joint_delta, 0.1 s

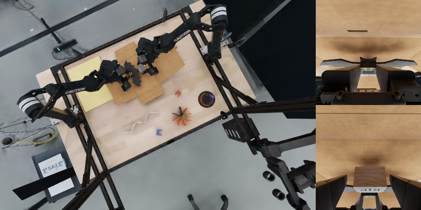R joints -22 108 55 3 -18 -20, 122 -31 35, -6 66 -75, -100 -8 0, 67. L joints 21 101 42 16 12 11, 114 49 49, 5 -75 -66, 100 7 -1, 26. Camera -201 4 871, 8 -3 -100, -43 -90 -1

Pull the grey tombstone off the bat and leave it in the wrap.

R501506504502501501487 L500500500500500500474
